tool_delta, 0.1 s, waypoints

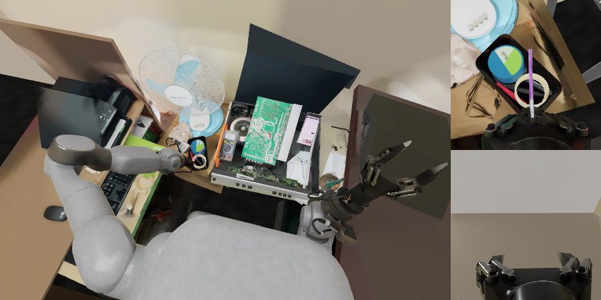R 382 408 151, 42 -84 35, 88 28 -38, 88. L -176 1153 384, 19 94 27, 83 0 -57, 5. Camera 1028, 0 93 37, 100 0 0

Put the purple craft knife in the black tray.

R500500500500500500501 L498499512500500500495
